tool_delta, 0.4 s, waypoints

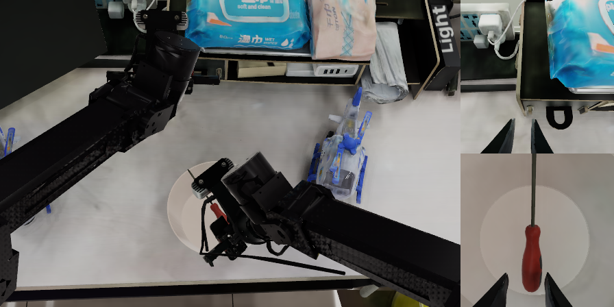R 42 811 280, -31 92 25, 73 6 68, 31. L -68 710 523, 1 60 80, 100 1 -1, 16. Camera 849, 4 89 45, 100 -5 0

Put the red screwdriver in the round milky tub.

R526496431500502500501 L500500500500500500501
